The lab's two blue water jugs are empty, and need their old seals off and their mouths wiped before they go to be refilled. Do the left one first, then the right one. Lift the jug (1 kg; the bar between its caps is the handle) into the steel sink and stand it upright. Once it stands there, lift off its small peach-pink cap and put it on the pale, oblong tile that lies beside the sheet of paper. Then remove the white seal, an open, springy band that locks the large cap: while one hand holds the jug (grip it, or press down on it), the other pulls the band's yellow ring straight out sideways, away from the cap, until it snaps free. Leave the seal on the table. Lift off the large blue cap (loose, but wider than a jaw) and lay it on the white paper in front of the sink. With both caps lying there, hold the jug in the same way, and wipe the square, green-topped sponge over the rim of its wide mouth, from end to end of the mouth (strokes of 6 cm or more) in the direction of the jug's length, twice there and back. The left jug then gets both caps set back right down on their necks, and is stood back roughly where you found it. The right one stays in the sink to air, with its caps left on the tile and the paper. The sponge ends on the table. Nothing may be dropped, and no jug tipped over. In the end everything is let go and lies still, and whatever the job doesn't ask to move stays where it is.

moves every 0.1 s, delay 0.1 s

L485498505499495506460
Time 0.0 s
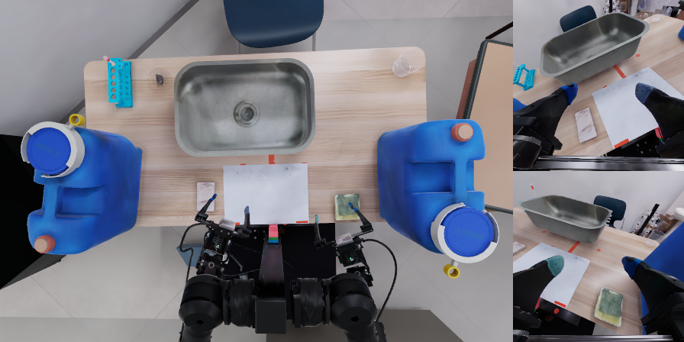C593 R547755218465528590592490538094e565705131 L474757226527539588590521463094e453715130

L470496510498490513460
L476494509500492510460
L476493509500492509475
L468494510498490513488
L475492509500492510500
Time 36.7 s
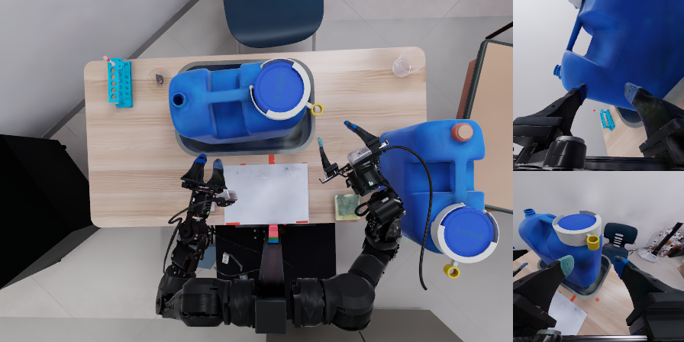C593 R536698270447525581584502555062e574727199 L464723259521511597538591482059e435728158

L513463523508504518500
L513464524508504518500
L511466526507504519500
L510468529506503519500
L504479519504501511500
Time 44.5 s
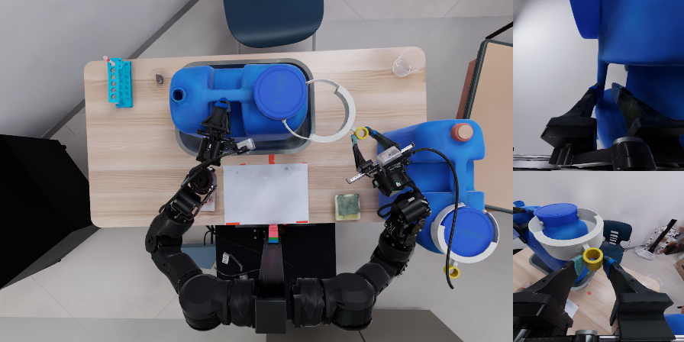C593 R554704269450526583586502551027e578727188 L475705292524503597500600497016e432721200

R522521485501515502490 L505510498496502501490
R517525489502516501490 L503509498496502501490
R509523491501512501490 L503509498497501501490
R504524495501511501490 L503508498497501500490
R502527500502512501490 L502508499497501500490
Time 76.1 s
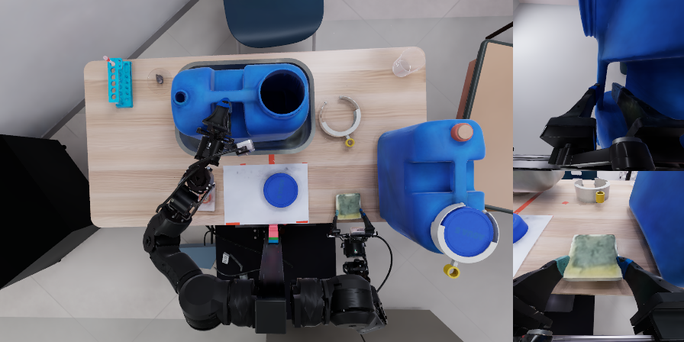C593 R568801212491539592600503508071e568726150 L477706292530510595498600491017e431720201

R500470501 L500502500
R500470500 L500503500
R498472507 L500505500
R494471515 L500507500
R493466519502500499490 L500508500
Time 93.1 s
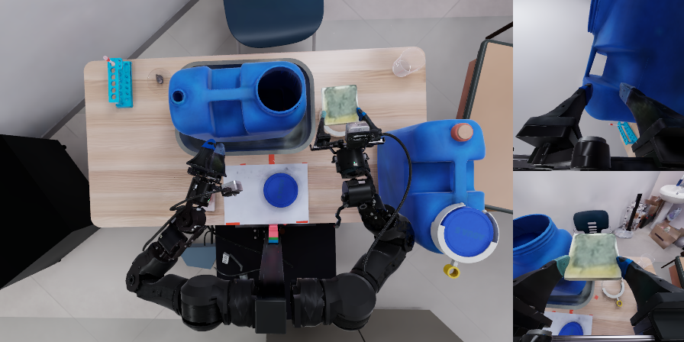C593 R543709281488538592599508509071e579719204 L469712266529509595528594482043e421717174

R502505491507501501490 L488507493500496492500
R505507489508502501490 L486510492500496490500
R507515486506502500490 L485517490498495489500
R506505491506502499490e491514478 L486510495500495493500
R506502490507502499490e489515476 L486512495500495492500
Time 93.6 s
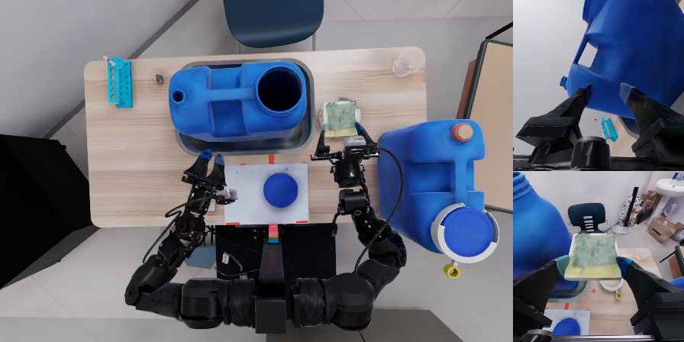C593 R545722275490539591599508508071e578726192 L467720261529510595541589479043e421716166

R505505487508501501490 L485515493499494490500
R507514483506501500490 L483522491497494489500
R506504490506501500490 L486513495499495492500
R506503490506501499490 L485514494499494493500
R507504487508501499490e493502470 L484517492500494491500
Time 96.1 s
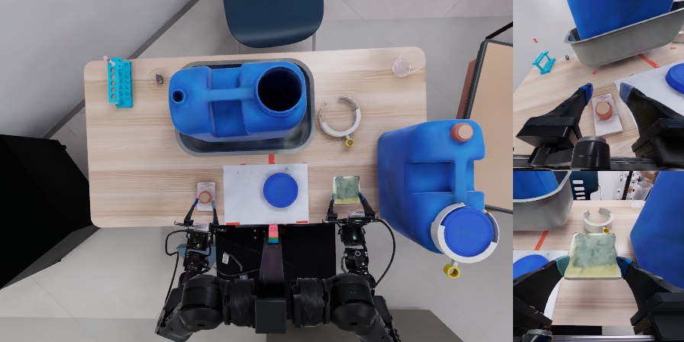C593 R561776227492543590600504507071e572716142 L449777223514520597596521481043e439721143

R510513482505500499490 L486528482495493493500
R507506490505500499490 L489520488496495497500
R506507491505500500490 L489519490497496497500
R507509489506499500490 L489521489497495495500
R508515486505500499490 L488525485495494495500
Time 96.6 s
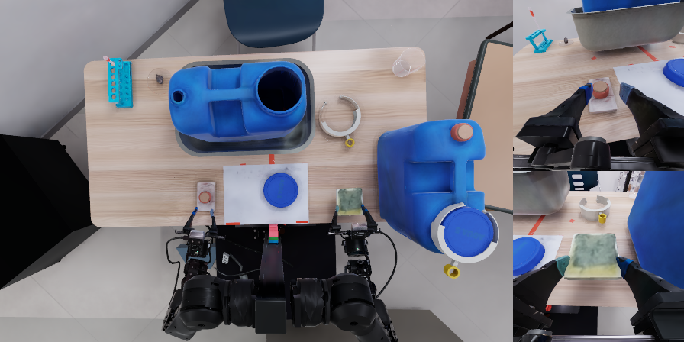C593 R566787214491544589600503508072e571717142 L446788214511525596599505488043e442725144

R505506497507500499490 L491517491497496497500
R502506505507500500490 L493508499
R501506511507500500490 L495502504
R500507512507500500490 L496501505
R500503512508500500490 L497501505
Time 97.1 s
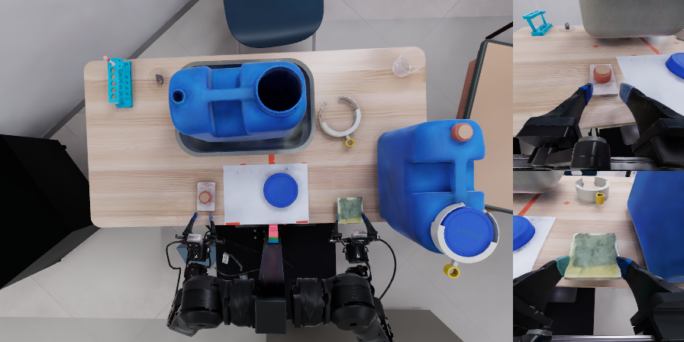C593 R568795208492545589600502508072e569720144 L445792210509527596600500490043e444727145

R500501513507500500490 L497500505
R499497514507500501490 L497500505
R498495515508500501490 L497500503
R498495515508500500490 L497500502
R498496515507500500490 L498500501
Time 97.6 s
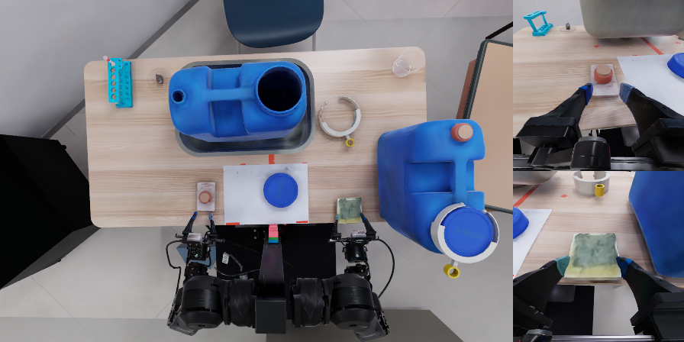C593 R569800208492545589600502508072e567724147 L444793211508527596600500491043e444727146

R498496516507500501490
R498496516507500501490
R498495516506500500490
R497494516506500500490
R497494516505500500490
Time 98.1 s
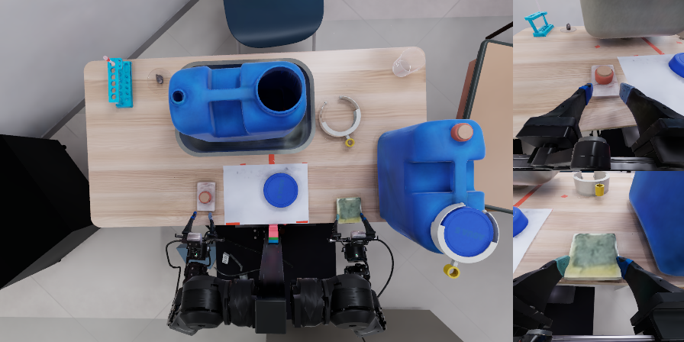C593 R569802208491543590600503508072e566726149 L444793211508527596600501491043e444727146

R497493516505500500490
R497493516505500500490
R497494516505500500490
R497494516505500500490
R497493516505500500490
R497493516505500500490
R497494516505500500490
R497494516505500500490
R497493516505500500490
R497493516505500500490
R497494516505500500523 L500500500500500500525
R497494516505500500523 L500500500500500500525
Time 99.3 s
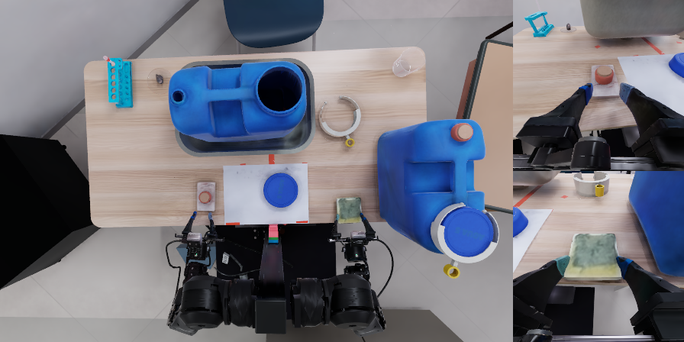C593 R569802208491543590600503508074e566726149 L444793211508527596600501491052e444727146

R497493516505500501519 L500500500500500500516
R498489515507500501500
R499491511505500500500
R499494507503500500500
R499497504
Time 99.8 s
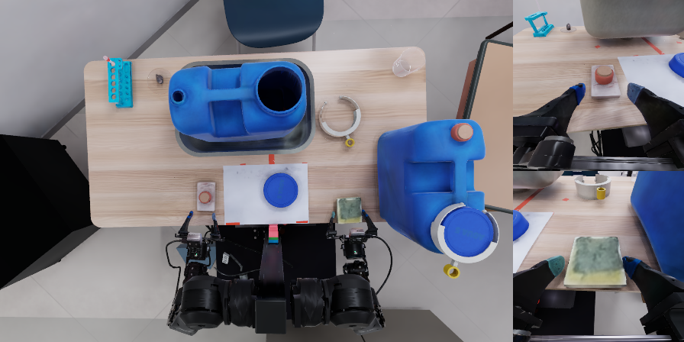C593 R568801211490541591600503509093e566726149 L444793211508527596600501491068e444728147

R501488495 L501506514
R501478489 L502511528
R501484486 L503508525
R502482483 L504505518
R502475479 L504506516
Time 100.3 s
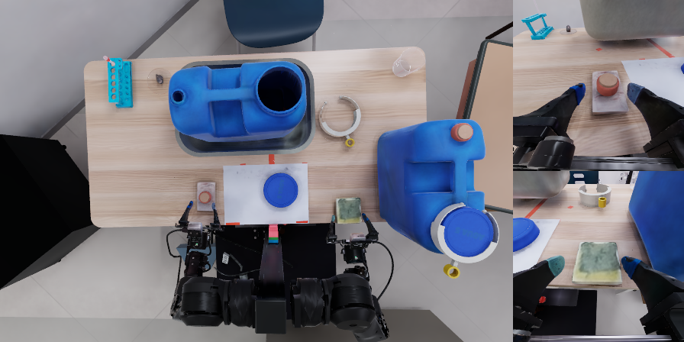C593 R567794208490539592600504509093e568721144 L443795220507526596600503492068e445731152

R502478478 L504506513
R492485489500492500500 L503502509
R484487499502485500500 L502502501
R476493509502480500500 L503501499
R470500513501479500500 L503501498
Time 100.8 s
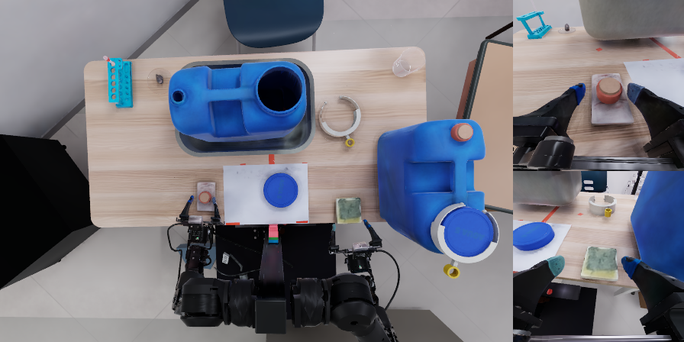C593 R563786203476538590597502525093e572715141 L443797224507527596600503492068e446733155

R468501520502480500500 L503501498
R468501522503481500500 L502500499
R477501515502487501500 L502500499
R478502514501488500500
R473504515501484499500
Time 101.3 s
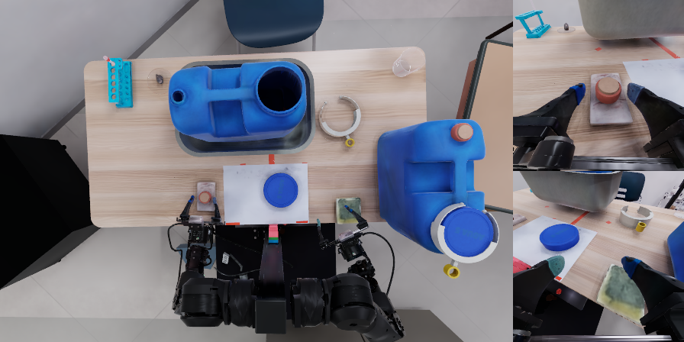C593 R550787212452535581586501551093e575719148 L444797224507527596600502492068e446733155

R478502514501487500500
R479503514501487500500
R473506513500483499500
R479504512501487499500
R483506510500488499500
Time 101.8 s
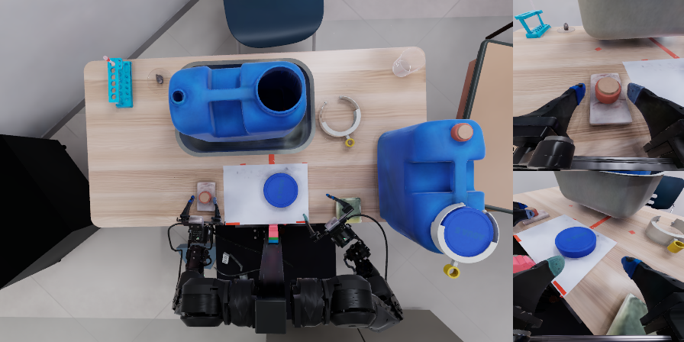C593 R538788219434532568572500570093e576724156 L444797224508527596600502492068e446733154

R481511506498486499500
R483509507499488499500
R491512503499491499500
R494515496498492499500
R497514496498494499500
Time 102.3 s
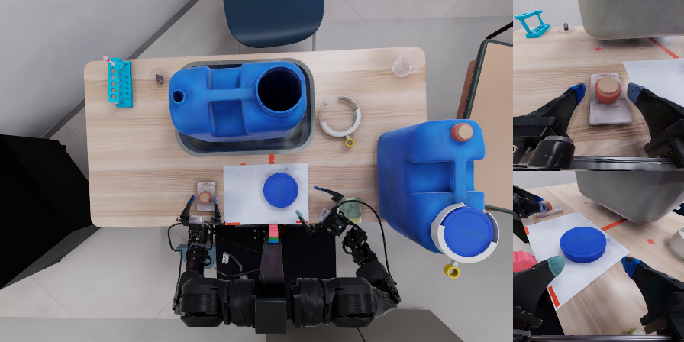C593 R531793221423534553557500582093e575728164 L444797224508527596600502492068e446733154

R498511497498496500500
R499510497498496500500
R499509497498496500500
R499509498498497500500
R498509497498497500500
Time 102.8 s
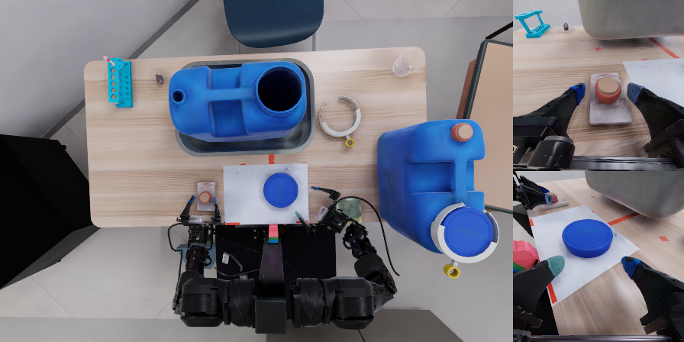C593 R530798220419536546550502587093e574731169 L444797224508527596600502492068e446733154

R498507497499497499500
R500504498
R500502499
hold
hold
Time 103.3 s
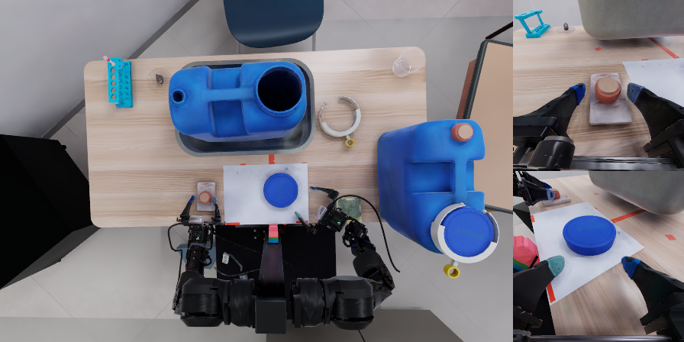C593 R529799220418536544548502588093e573732171 L444797224508527596600502492068e446733154

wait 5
L500500500500500500494
L500500500500500500494
L500500500500500500488
L500500500500500500488
L500500500500500500488
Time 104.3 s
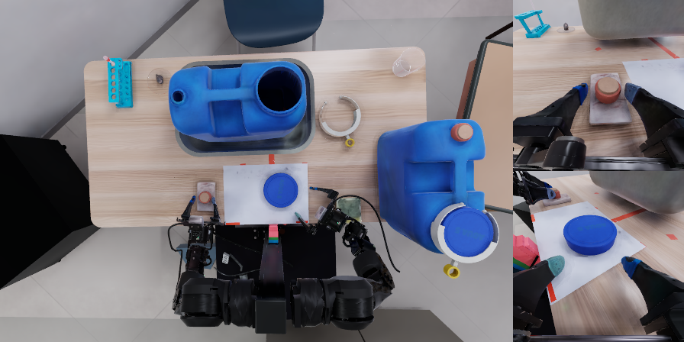C593 R529800219418537544548502588093e573732171 L444797224508527596600502492057e446733154

L500500500500500500488
L500500500500500500488
L500500500500500500488
L500500500500500500488
L500500500500500500494
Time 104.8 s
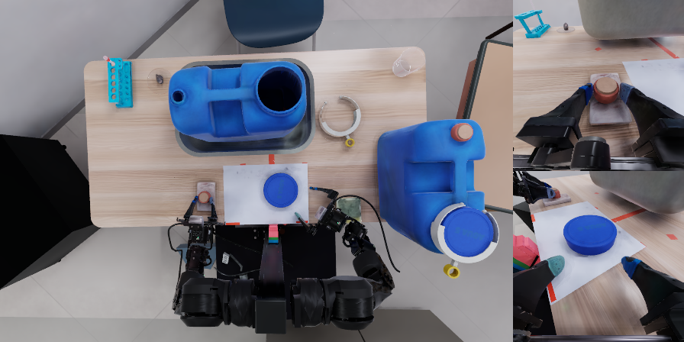C593 R529800219418537544548502588093e573732171 L444797224508527596600502492043e446733154

L500500500500500500494
L500486500500500500494
L500471500500500500504
L497457509501499501500
L496451517501497501500
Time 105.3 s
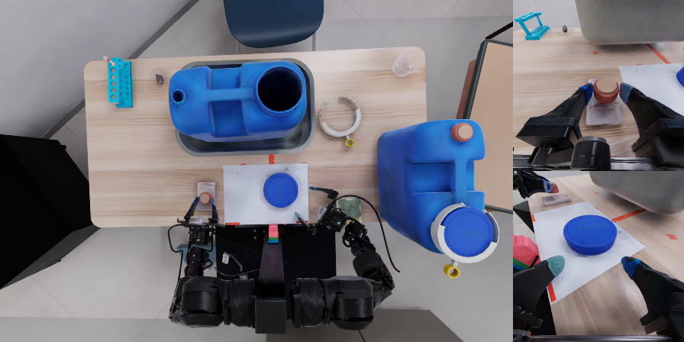C593 R529800219418537544548502588093e573732171 L445790224508528596600500492043e444729149

L498447527502496500500
L498445532502496501500
L497444533502496501500
L498444533503496500500
L498444532502496501500
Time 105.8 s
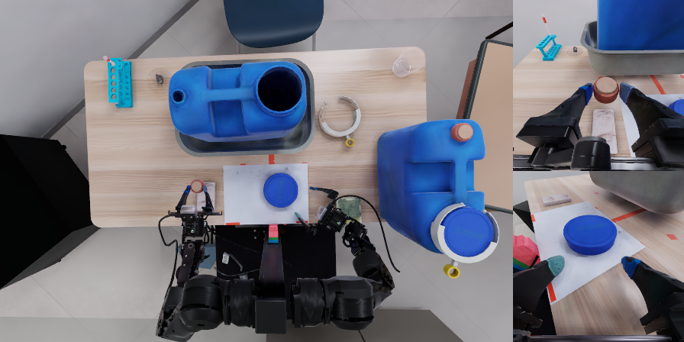C593 R529800219418537544548502588093e573732171 L444764239500528596600500500043e438721144

L498444532502496501500
L498441531503497501500
L497440530503497500500
L497438527503497501500
L497437525503498501500
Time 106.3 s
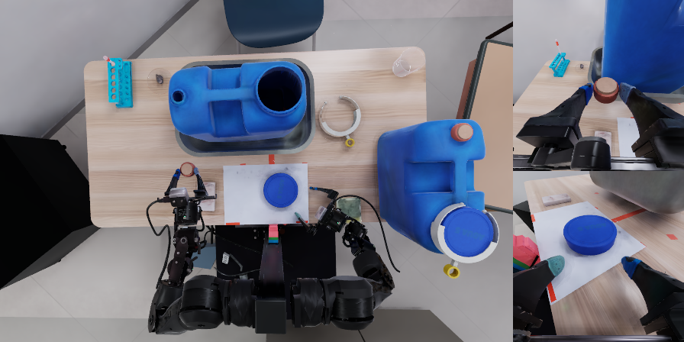C593 R529800219418537544548502588093e573732171 L442742251493530595600501507043e433721149

L498436523503499501500
L497435522503498501500
L500434521504499501500
L502434521504501501500e485493552
L508439525504502501500e490489559
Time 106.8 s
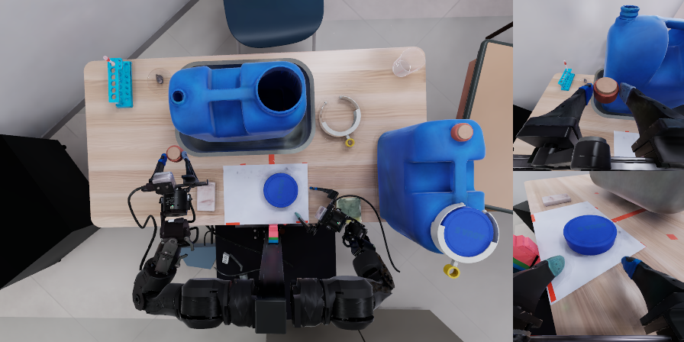C593 R529800219418537544548502588093e573732171 L441713261491530595600501509043e424720167

L514444530504503501500
L513464527503503501500
L509479520
L506492514e513507523
L506496511500501499500e515511519
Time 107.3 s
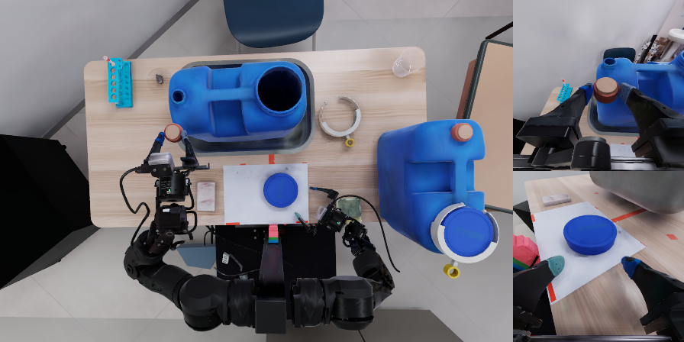C593 R529800219418537544548502588093e573732171 L446696272494527596600503505043e421715189

L505496509
L502496508
L503497507
L503498507e510505511
L502497507500500500500e511506511
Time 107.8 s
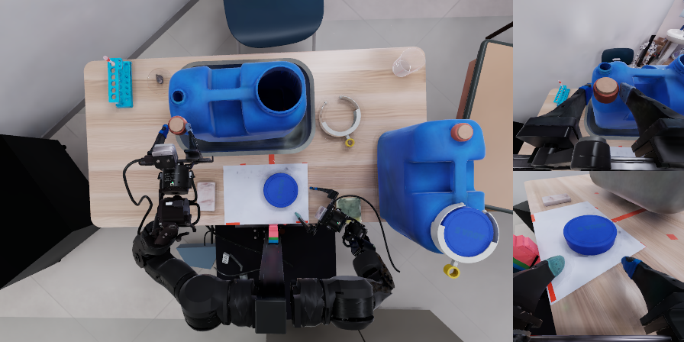C593 R529800219418537544548502588093e573732171 L449695277496527596600502504043e426718195

L502498505
L499497502
L499498501
hold
hold
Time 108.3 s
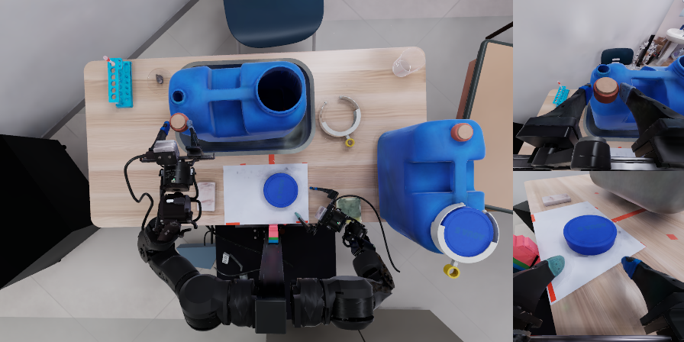C593 R529800219418537544548502588093e573732171 L449695278496527596600502503043e428719197

hold
hold
L499499505506500500500
L499497509513500500500
L499502510514500500500
L499503510513500500500
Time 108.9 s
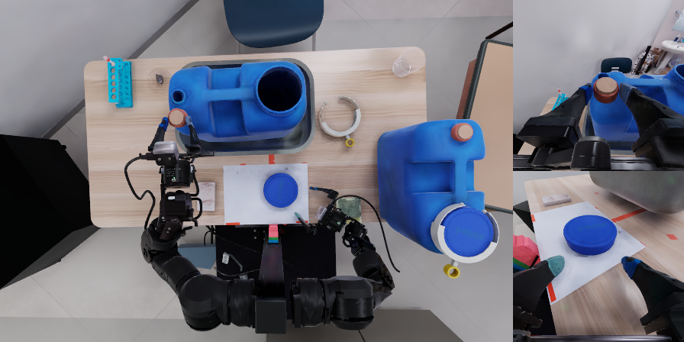C593 R529800219418537544548502588093e573732171 L449692280496514599600502503043e430722196

L498502511513500500500
L498501511514500500500e514515493
L498502511514499500500e515514494
L498503511514499500500
L498505513507500500500
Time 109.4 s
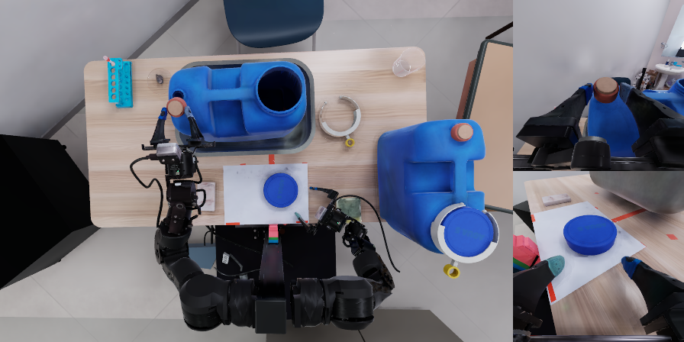C593 R529800219418537544548502588093e573732171 L448690286496483599600502505043e436728193

L499508515
L500504513
L500499511
L500499509
L499500507
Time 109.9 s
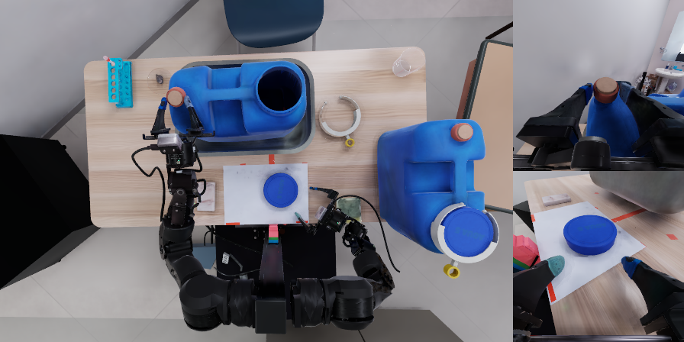C593 R529800219418537544548502588093e573732171 L448692292496484599600502504043e438728196

L500502505493500500500
L500504505485500500500
L500502504482500500500
L500501503482500500500
L501501501483500500500
